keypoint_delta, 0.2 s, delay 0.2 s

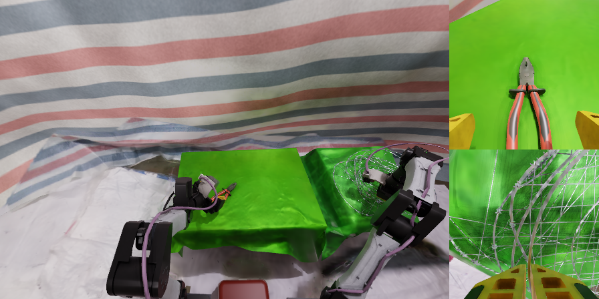R 624 713 407, 6 100 5, 66 -8 75, 3. L -50 720 431, 60 49 63, 72 0 -69, 80. Camera 790, -1 73 68, 100 1 0

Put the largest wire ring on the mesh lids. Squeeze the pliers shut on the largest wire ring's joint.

R500516499492499491487503484 L500500500503500497497500503
